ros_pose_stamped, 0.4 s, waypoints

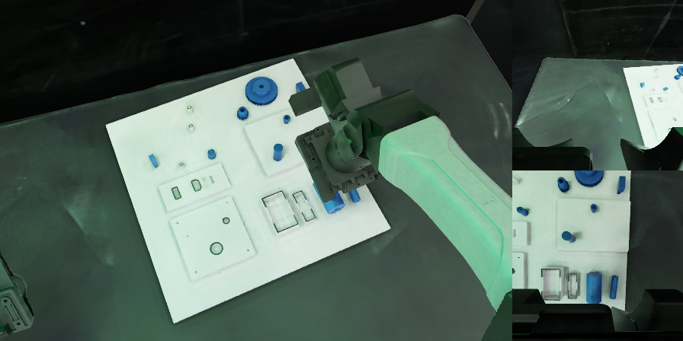R 384 -218 84, 29 2 -96, 12 -99 1, 51. L 340 254 222, 75 1 -66, 1 -100 0, 73. Camera 157 -8 767, 40 -13 -91, -31 -95 0
right_pose: {position: {x: 0.3843, y: -0.2183, z: 0.0841}, orientation: {x: -0.988, y: -0.059, z: -0.146, w: 0.001}}
right_gripper: {position: 0.0514}
left_pose: {position: {x: 0.3401, y: 0.2541, z: 0.2218}, orientation: {x: -0.910, y: -0.005, z: -0.414, w: 0.002}}
left_gripper: {position: 0.0731}

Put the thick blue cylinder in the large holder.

right_pose: {position: {x: 0.3963, y: -0.2164, z: 0.0323}, orientation: {x: -0.992, y: -0.061, z: -0.109, w: -0.006}}
right_gripper: {position: 0.0519}
